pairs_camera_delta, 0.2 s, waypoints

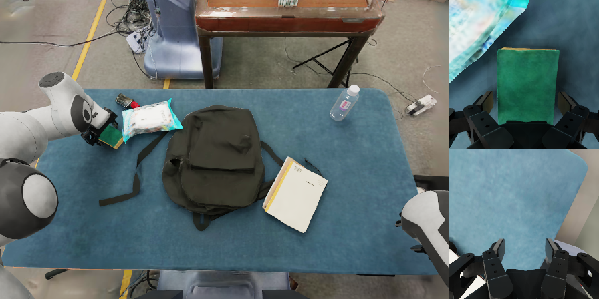R 487 227 631, 2 40 91, 36 85 -38, 55. L -464 -60 957, 3 41 91, -48 81 -35, 85. Camera 855, -2 -40 -91

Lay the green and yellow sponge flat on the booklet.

R: position x=+0 y=+0 z=+0 | L: position x=-3 y=-1 z=+0 rotation rx=-0.1 ry=-0.4 rz=+0.5
